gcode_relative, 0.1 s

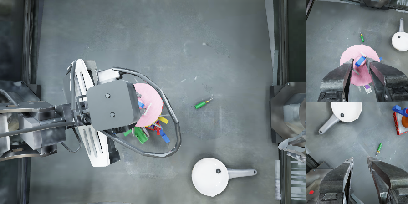R -79 -292 245, -19 40 -90, 57 79 23, 22. L 13 33 344, 19 -68 -71, -97 -26 -1, 17. Camera -4 6 721, 6 0 -100, 0 -100 0

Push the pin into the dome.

T1 G91 G1 X0.0 Y0.0 Z0.0 A0.0 B0.0 C0.0 S22.2
T2 G91 G1 X0.3 Y0.0 Z-1.9 A0.0 B0.0 C0.0 S0.0
